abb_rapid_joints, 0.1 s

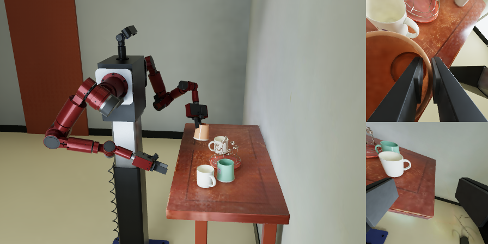R joints 53 -92 77 115 -50 -14 -155, 289 -424 171, 93 2 -37, 13 -95 29, 78. L joints -106 -79 128 -115 -37 88 -3, 414 213 147, 15 -55 -82, -75 -60 27, 10. Camera 516 -1777 904, -10 93 -34, 99 10 0
T_ROB_R: MoveAbsJ [52.5,-92.4,77.0,114.9,-50.1,-14.0,-155.0], vmax, fine, tool0;
T_ROB_R: g_MoveTo 77.7;
T_ROB_L: MoveAbsJ [-106.1,-78.6,128.0,-114.7,-37.5,87.9,-3.3], vmax, fine, tool0;
T_ROB_L: g_MoveTo 10.1;

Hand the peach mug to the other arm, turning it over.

T_ROB_L: MoveAbsJ [-102.0,-85.7,123.9,-108.6,-45.6,79.9,-12.6], vmax, fine, tool0;
T_ROB_L: g_MoveTo 0.0;
